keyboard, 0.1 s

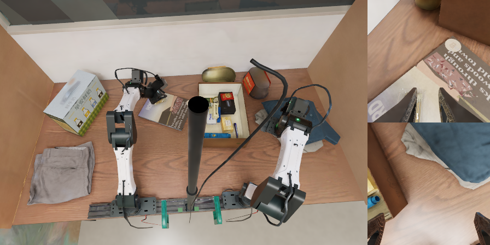R 387 790 378, 18 91 36, 90 0 -44, 93. L -123 906 653, 67 66 34, 46 -1 -89, 24. Camera 1007, -1 88 47, 100 2 0

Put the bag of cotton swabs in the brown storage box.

L> x3
